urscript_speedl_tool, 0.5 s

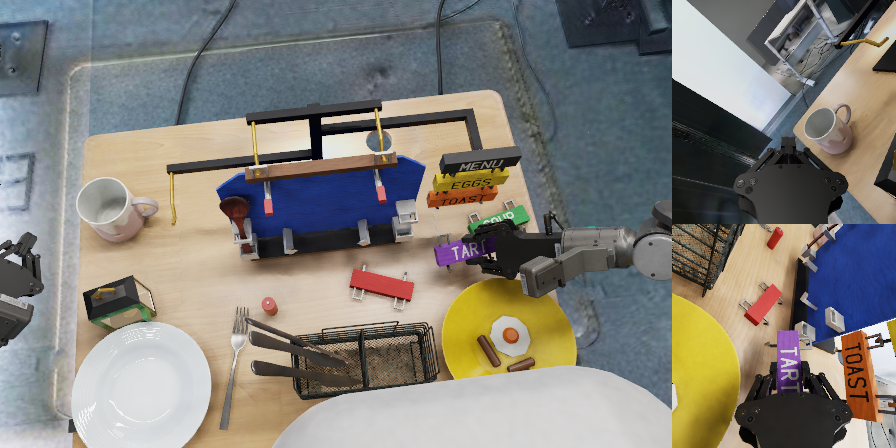R 214 827 276, -81 55 18, -23 -59 77, 30. L -417 709 253, 21 18 96, 66 70 -27, 0. Camera 912, 0 93 36, 100 0 0

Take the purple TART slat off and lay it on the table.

speedl(in_tool([0.008, -0.016, 0.011, 0.46, 0.08, 0.51]), a=5) # right
rq_move(255) # right
speedl(in_tool([0.000, 0.000, 0.000, 0.00, 0.00, 0.00]), a=5) # left
rq_move(255) # left
